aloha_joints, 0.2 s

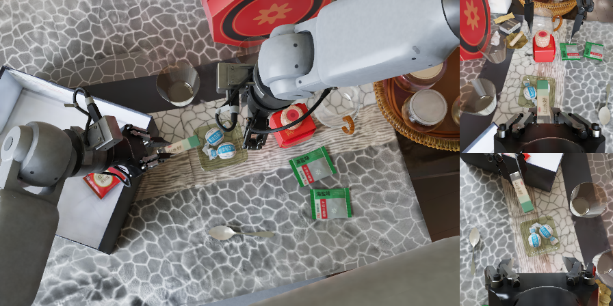R joints 43 61 -117 101 84 -27 -8, 415 -111 183, 5 19 -98, 96 -28 -1, 79. L joints 40 -58 7 -90 8 25 65, 422 33 154, 4 -62 -79, -100 -7 0, 20. Camera 124 11 1200, 24 -8 -97, -31 -95 0
[0.705, -1.016, 0.122, -1.577, 0.139, 0.437, 1.138, 0.22, 0.758, 1.067, -2.044, 1.765, 1.459, -0.469, -0.133, 0.90]

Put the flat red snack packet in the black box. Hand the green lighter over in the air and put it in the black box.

[0.709, -0.979, 0.079, -1.540, 0.112, 0.403, 1.142, 0.07, 0.742, 1.021, -2.062, 1.747, 1.570, -0.455, -0.060, 1.00]
